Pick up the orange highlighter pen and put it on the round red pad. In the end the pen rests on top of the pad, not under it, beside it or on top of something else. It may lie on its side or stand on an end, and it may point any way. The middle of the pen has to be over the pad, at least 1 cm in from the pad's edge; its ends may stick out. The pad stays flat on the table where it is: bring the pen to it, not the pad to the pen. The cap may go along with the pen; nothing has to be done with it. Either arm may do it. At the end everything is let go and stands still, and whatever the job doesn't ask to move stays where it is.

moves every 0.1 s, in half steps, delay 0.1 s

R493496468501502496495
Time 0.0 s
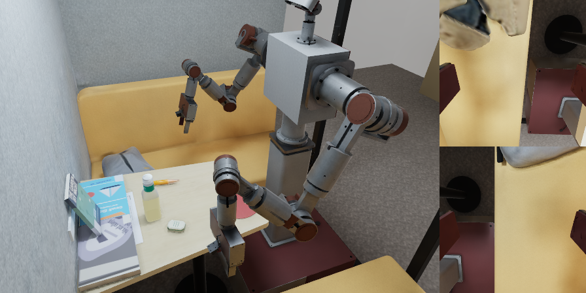C534 R450717609478597489465503594084e509703650 L502712403499600499463500593084e561690419

R491496431502504488495
R485492405503504486492
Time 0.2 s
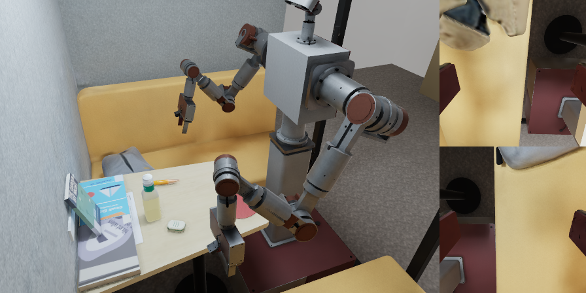C534 R448717605480597490467503594082e507702647 L502712403499600499463500593084e561690419

R483490394503506486494
R483490389504506484492
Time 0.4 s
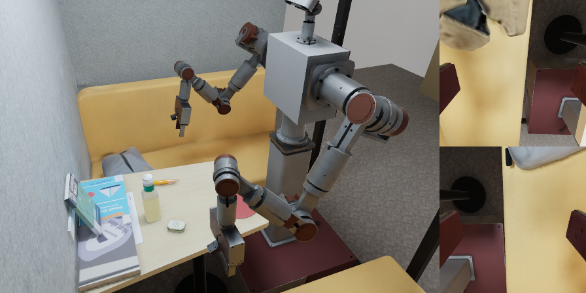C534 R445715592485599492472504596076e499699634 L502712403499600499463500593084e561690419

R481488389504504484493
R481488389504504484492
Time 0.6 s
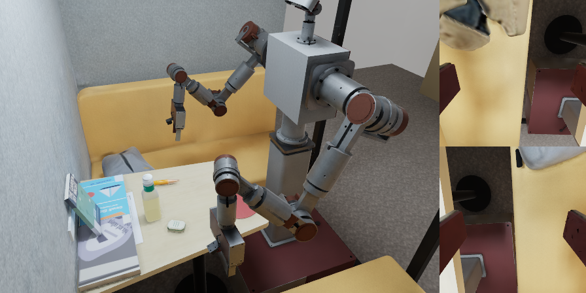C534 R442714581491599494475504597071e494695623 L502712403499600499463500593084e561690419

R483488389504506484493
R485488390504506484492
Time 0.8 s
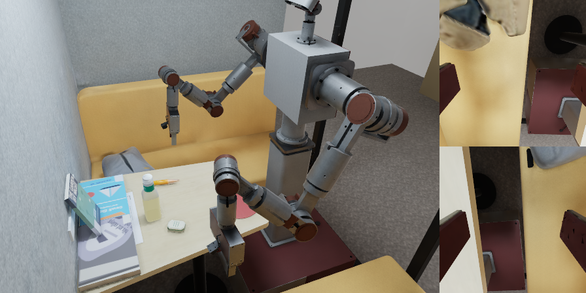C534 R439713569496600495478504598066e489690613 L502712403499600499463500593084e561690419

R483488389504506484493
R483492389504506484492
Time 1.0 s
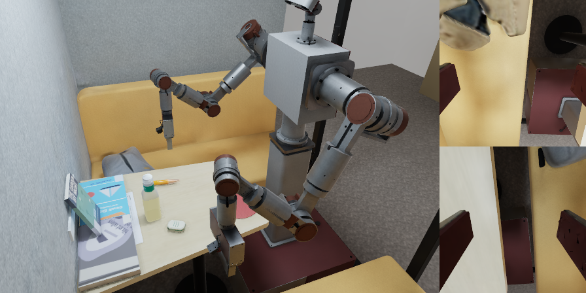C534 R436711558502600496482504598061e486683603 L502712403499600499463500593084e561690419

R485494390504504484493
R486502391504504484500
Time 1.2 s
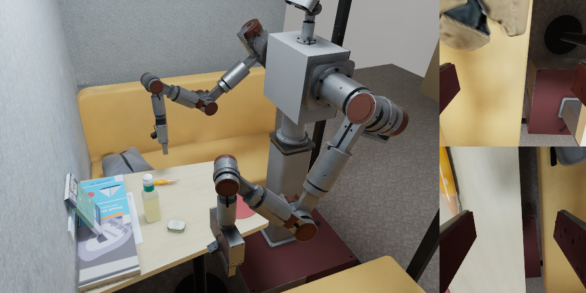C534 R434711546507600498485503599056e482675594 L502712403499600499463500593084e561690419

R488508393505506485500
R493524419503502492500
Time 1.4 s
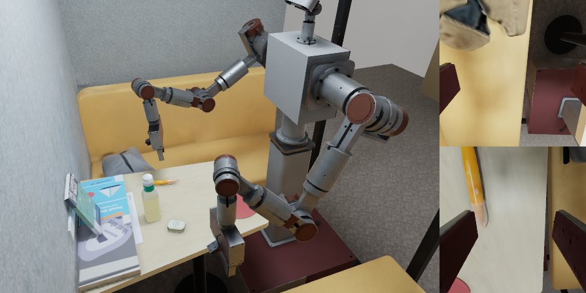C534 R431712535512599499489502599056e480666586 L502712403499600499463500593084e561690419

R503542446
R506528472
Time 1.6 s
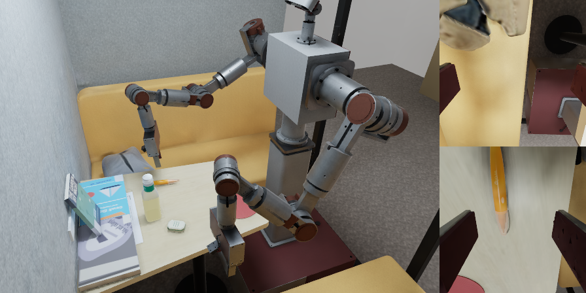C534 R431714529512599499488502599056e479662583 L502712403499600499463500593084e561690419

R509508493
R509502499
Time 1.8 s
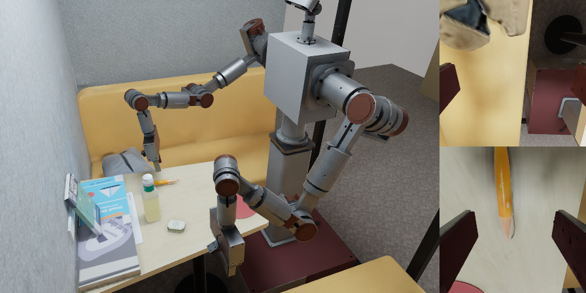C534 R431716528513599499488502599056e479661582 L502712403499600499463500593084e561690419

R509504499
R507504498
